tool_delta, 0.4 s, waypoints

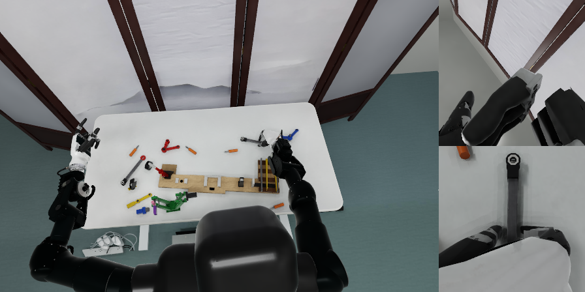R 195 1138 622, -53 85 10, 19 0 98, 22, tips -18 139 186, -14 179 189, -25 143 149, -46 148 144, -68 151 138. L -478 824 529, 42 -57 71, -67 33 66, 97, tips 41 91 187, 35 212 182, 49 130 149, 69 135 140, 89 138 130. Camera 1143, 0 88 47, 100 0 0

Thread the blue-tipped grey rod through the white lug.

R501500499500500500498t500499500i500500500 L500500500
